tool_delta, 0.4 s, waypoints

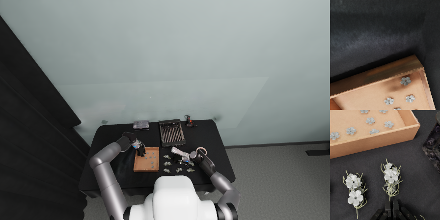R 48 1262 512, -70 67 25, 33 0 94, 3. L -196 1210 529, 24 97 -10, 34 1 94, 19. Camera 1277, -1 76 65, 100 1 0

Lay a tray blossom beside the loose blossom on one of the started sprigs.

R500500500500500500497 L365558532499500500493
